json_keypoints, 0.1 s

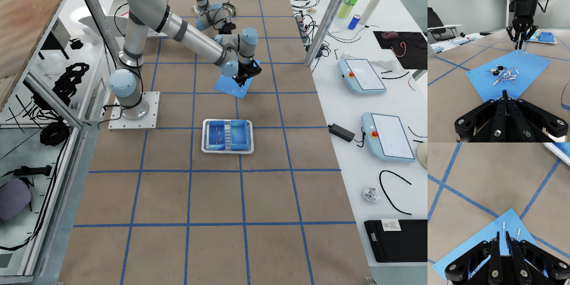R 584 -216 43, -1 0 -100, -86 -51 1, 18. L 554 42 16, 36 -75 -56, -90 -43 0, 0. Camera 419 -1112 993, 0 48 -88, 100 -1 0
{"right": {"points": [585.1, -215.6, 162.7, 600.9, -206.3, 42.6, 567.9, -226.0, 42.9]}, "left": {"points": [511.0, 131.9, 83.0, 544.6, 37.6, 16.2, 562.7, 46.1, 16.2]}}

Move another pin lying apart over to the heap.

{"right": {"points": [586.1, -231.5, 163.8, 602.5, -221.4, 43.9, 569.6, -240.3, 43.8]}}
